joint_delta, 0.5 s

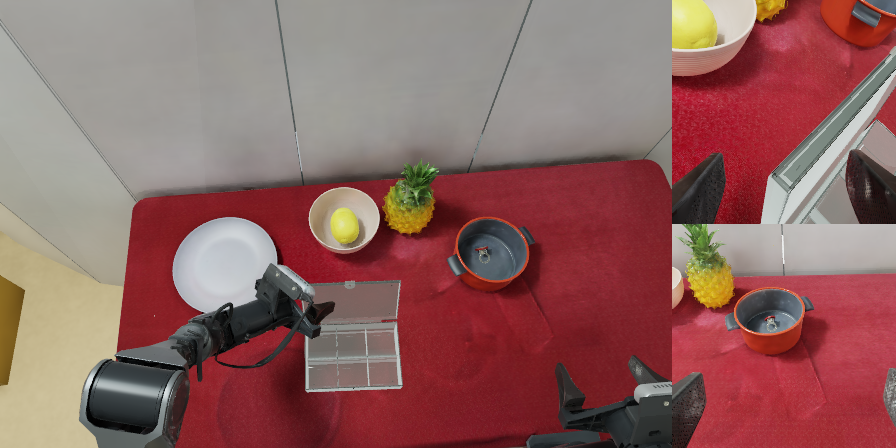R joints 5 -1 -26 -5 58 3, 122 -316 265, 89 0 -46, 0 -100 0, 100. L joints -12 105 -36 67 -43 -51, 322 84 106, 38 -73 -56, -71 -62 32, 66. Camera 7 54 1024, 45 -2 -89, -9 -100 -2

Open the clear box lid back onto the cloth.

R488546505511470490493 L488571494394482385505
